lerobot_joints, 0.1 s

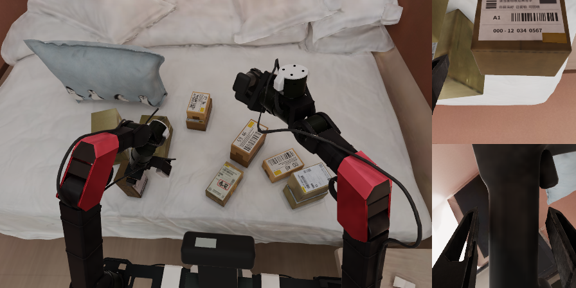R joints 29 119 -113 7 2 123, 507 -48 430, 81 51 -27, -50 37 -79, 44. L joints -16 120 -85 56 26 79, 337 308 171, 5 43 -90, -99 12 0, 100. Camera 3 -6 919, 52 6 -85, 8 -100 -2
{"right_j1.pos": 29.4, "right_j2.pos": 119.1, "right_j3.pos": -113.1, "right_j4.pos": 7.1, "right_j5.pos": 2.5, "right_j6.pos": 122.6, "right_grip.pos": 44, "left_j1.pos": -16.3, "left_j2.pos": 119.8, "left_j3.pos": -84.9, "left_j4.pos": 56.4, "left_j5.pos": 26.2, "left_j6.pos": 79.2, "left_grip.pos": 99}

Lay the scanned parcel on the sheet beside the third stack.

{"right_j1.pos": 29.4, "right_j2.pos": 119.1, "right_j3.pos": -113.1, "right_j4.pos": 7.1, "right_j5.pos": 2.5, "right_j6.pos": 122.6, "right_grip.pos": 0, "left_j1.pos": -12.2, "left_j2.pos": 121.2, "left_j3.pos": -78.4, "left_j4.pos": 47.5, "left_j5.pos": 26.4, "left_j6.pos": 82.7, "left_grip.pos": 100}
